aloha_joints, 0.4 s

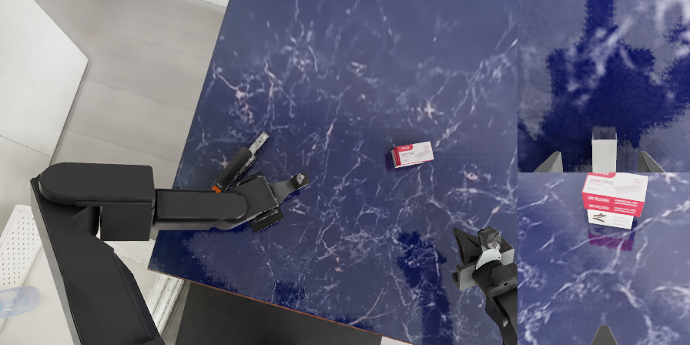R joints 14 31 -2 -116 -36 23 51, 328 -229 128, 62 44 -65, 58 -82 -1, 0. L joints 48 -39 -95 106 57 24 -68, 302 144 21, 1 -2 -100, -77 -64 1, 39. Camera 227 126 1111, 13 3 -99, 24 -97 0
[0.838, -0.679, -1.665, 1.857, 0.987, 0.420, -1.187, 0.39, 0.241, 0.544, -0.041, -2.025, -0.627, 0.405, 0.894, 0.00]

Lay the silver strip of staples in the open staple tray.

[0.832, -0.672, -1.674, 1.844, 0.986, 0.417, -1.190, 0.40, 0.241, 0.544, -0.041, -2.025, -0.627, 0.405, 0.894, 0.00]
